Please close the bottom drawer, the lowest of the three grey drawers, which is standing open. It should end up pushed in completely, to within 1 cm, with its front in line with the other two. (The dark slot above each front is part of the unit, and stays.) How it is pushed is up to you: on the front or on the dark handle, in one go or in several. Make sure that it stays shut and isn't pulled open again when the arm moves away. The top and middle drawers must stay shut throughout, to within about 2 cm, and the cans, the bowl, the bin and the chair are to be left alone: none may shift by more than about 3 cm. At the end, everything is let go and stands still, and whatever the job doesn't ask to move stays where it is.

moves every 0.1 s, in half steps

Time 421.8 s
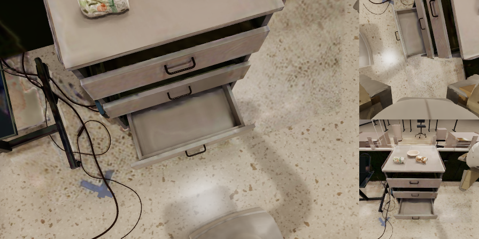C576 R578619302475595519512523403163e619581201

R497510503500500500480
R494522504503500499480
R491546508504500499468
R487562508505498498478
R485588507508498496468
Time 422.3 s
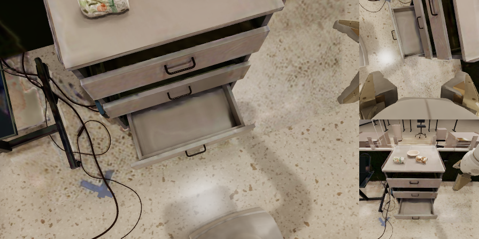C576 R575629305475594523513527405119e619581199

R478608509510498497478
R478620501510498497468
R476624496510498497478
R480626489508498496468
R479628487508498496478
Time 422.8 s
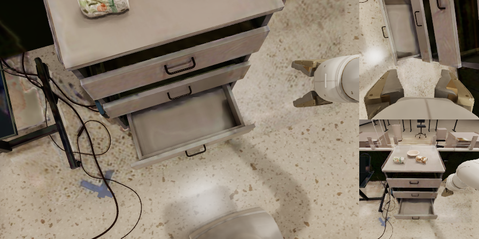C576 R568660306477592533515537408068e619580197

R480628483510498495469
R480630478510496495478
R481630475508496496468
R482630471508496496478
R481630468508496496468
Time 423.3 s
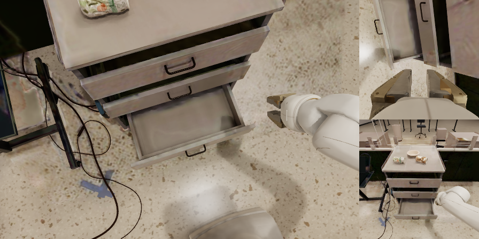C576 R564692302479588542517546413015e618582203

R480630466508496496478
R481632464508494496492
R479632461508494496500
R482632460508496496500
R487636458508496496500
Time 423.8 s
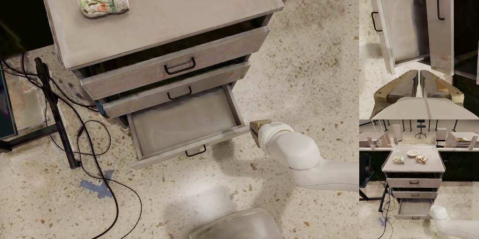C576 R559723296480583552521556420000e616591226

R490638456505496498500
R488638456505496498500
R487638458505496498500
R486640455504496499500
R488640456504498499500
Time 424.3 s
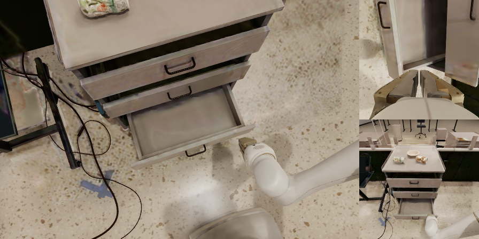C576 R556755289481577561524564427000e618624261

R488642456505498498500
R493642459505498498500
R494644462503498497500
R500644470503498497500
R500644475501498496500
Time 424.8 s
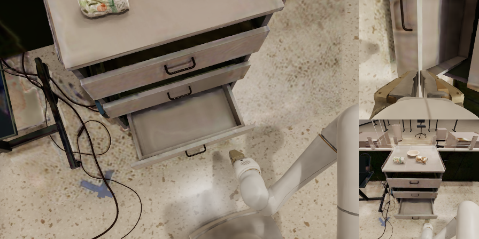C576 R554785283480572566526569433000e612667283

R504638482
R501632490
R499614510e487596502
R494598525e483572501
R490568543
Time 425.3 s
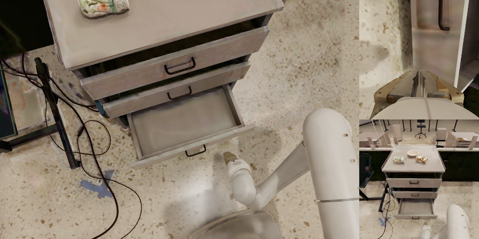C576 R553817286481573566527568432000e606695287

R485546552
R484524554
R486510548
R487502544
R486498546e470480513
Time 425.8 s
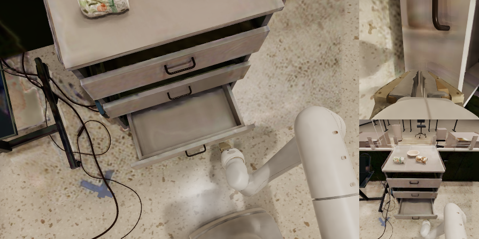C576 R549822297481573565527568432000e602695289

R488498542e470480513
R486498540
R490496537
R492494531
R496494518
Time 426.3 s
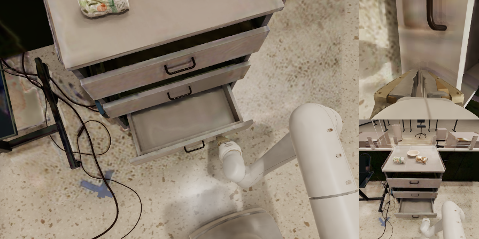C576 R547822305481573565527568432000e597692291

R499496508
R500496506
R500496506
R500496506
R498498506
R499498504
hold
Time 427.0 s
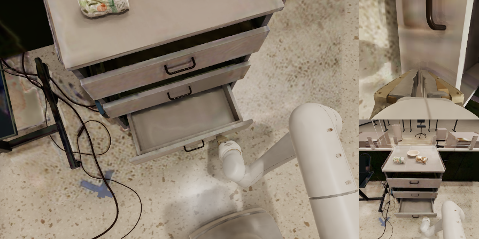C576 R547822305481573565527568432000e597691291

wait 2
R496498511
R493500521
R485498545
R479498562
R475496580
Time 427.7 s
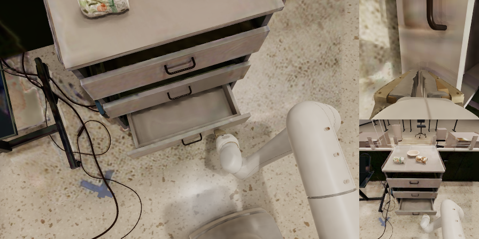C576 R544822315481574565528567431000e594689292

R472496588
R471496592
R472496590
R472496583
R474496578
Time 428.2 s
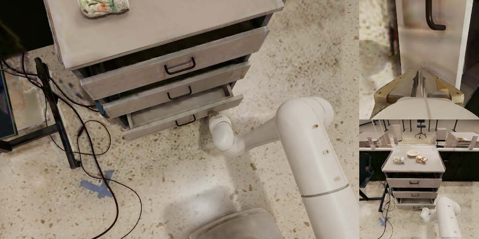C576 R537822337481573565527568432000e586685294

R477498566
R481498555e487504502
R487500538e494504500
R491502527
R495506513
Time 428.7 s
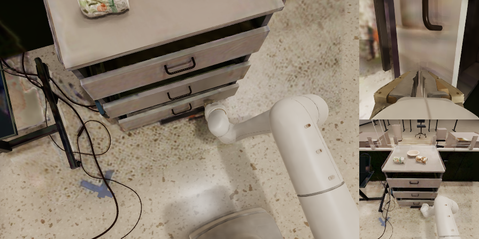C576 R533821349481573566527568432000e582685295

R497506508
R499506504
R499502504
R499500504
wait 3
R499500504
hold
R499500504
hold
hold
R499500504
hold
R502500494
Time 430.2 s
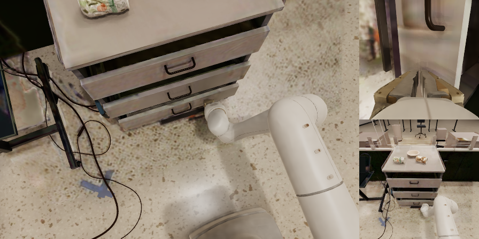C576 R532821349481573566528568432000e582685295

R505500485
R514496460500500500518
R521498433497500501518
R526490416497500501540
R528480410497500501540
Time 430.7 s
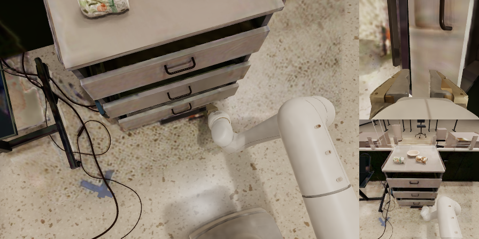C576 R537818337481572567528569433038e588683294

R527470414497500501540
R526464418497500501540
R519464432497500501540e545480486
R514468446497500501540e538482488
R513480462497500501540
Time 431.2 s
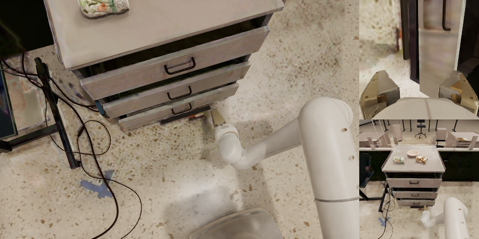C576 R541809322481572567527569433107e597678291

R507488473498500499540
R503496484498500499540
R499504489496500501525
R501506490496500501510
R503506492
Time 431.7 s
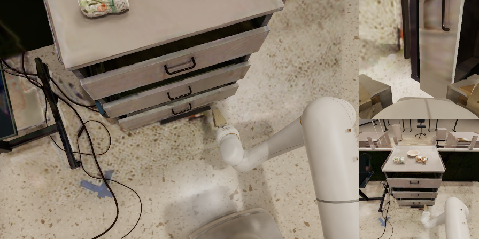C576 R542807320481572566527569433162e598676291

R503506492
R501506492
R501504492
R502504494
R501504496
hold
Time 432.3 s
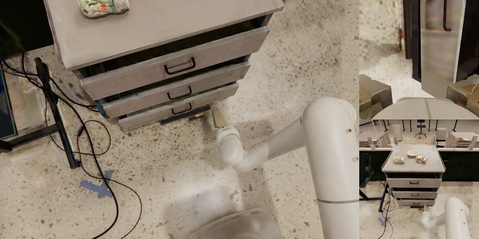C576 R542808319481573566527568432162e599676291

hold
hold
hold
hold
hold
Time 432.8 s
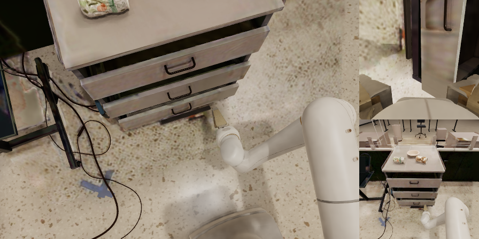C576 R542808319481573566527568432162e599676291

hold
hold
hold
hold
hold
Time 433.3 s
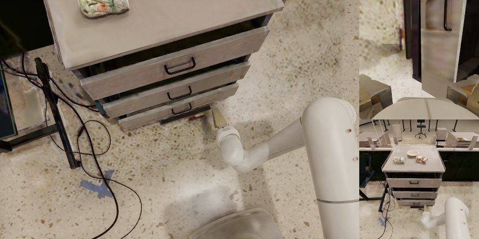C576 R542808319481573566527568432162e599676291

hold
hold
hold
hold
hold
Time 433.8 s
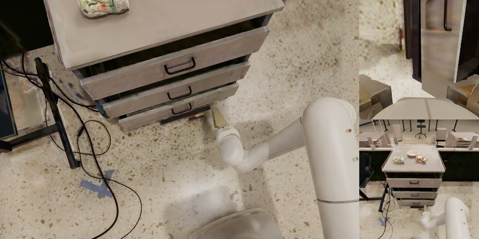C576 R542808319481573566527568432162e599676291

done
